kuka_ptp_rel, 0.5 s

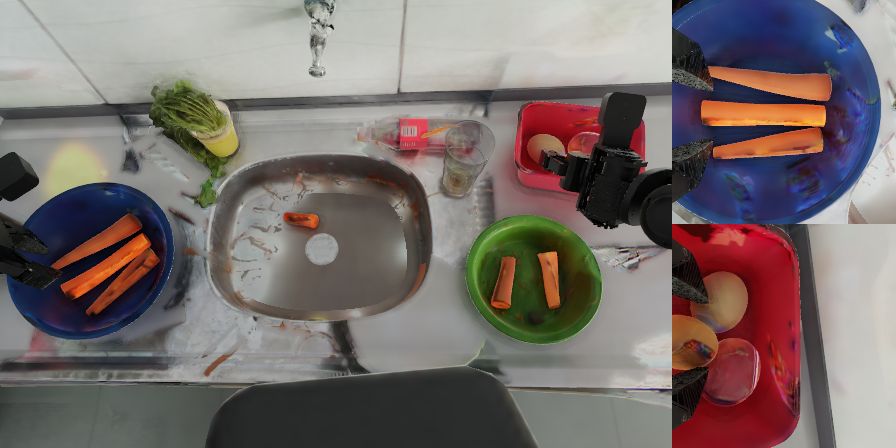R joints -34 -67 52 -100 -100 22 -48, 521 -415 172, 60 -22 -77, -27 -96 7, 60. L joints -104 87 -115 -106 23 51 -63, 360 496 236, 0 -10 -100, -81 -58 6, 46. Camera 134 -6 958, 34 3 -94, -5 -100 -5

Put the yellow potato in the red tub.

R: PTP_REL {A1 0.19, A2 -5.57, A3 -1.78, A4 -8.32, A5 -5.13, A6 0.44, A7 -3.54}
R: GRIP(60.3)
L: GRIP(46.1)
